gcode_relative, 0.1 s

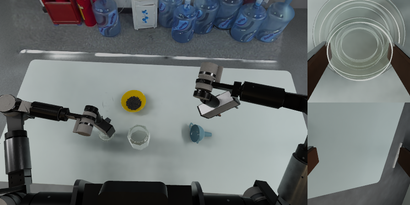R 402 -371 336, 18 -58 -80, 22 -77 60, 74. L 376 217 83, 0 0 -100, -57 -82 0, 52. Camera 30 -46 1162, 44 0 -90, 2 -100 1

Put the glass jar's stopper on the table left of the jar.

T1 G91 G1 X5.0 Y15.6 Z-22.5 A-2.4 B3.0 C3.7 S74.0
T2 G91 G1 X0.0 Y-0.2 Z-8.7 A0.0 B0.0 C0.0 S11.4
